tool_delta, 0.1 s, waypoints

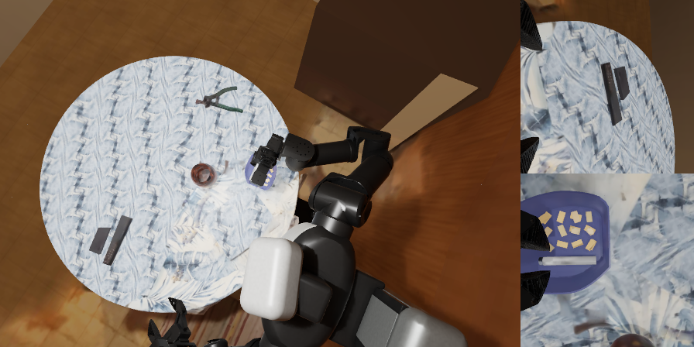R -7 1180 187, -21 97 -9, -90 -16 40, 22. L -363 1073 -344, -62 60 50, 63 0 78, 92. Camera 1281, 0 99 13, 100 0 0

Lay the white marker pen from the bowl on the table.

R502499500500500499499
